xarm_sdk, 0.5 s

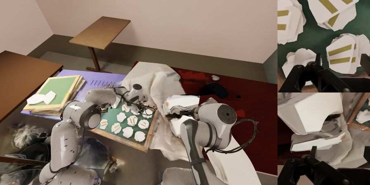R 348 -364 401, 49 2 -87, 2 100 3, 89. L 562 -27 60, 0 0 -100, 59 81 0, 77. Camera -48 -64 1094, 62 3 -78, 3 -100 -1
right.set_servo_cartesian([348.0, -363.9, 401.2, 178.1, 29.6, 178.1])
right.set_gripper_position(848)
left.set_servo_cartesian([561.7, -27.0, 59.6, 179.8, -0.1, 144.0])
left.set_gripper_position(739)

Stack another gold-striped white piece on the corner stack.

left.set_servo_cartesian([569.9, -26.7, 49.3, 180.0, -0.1, 144.4])
left.set_gripper_position(233)
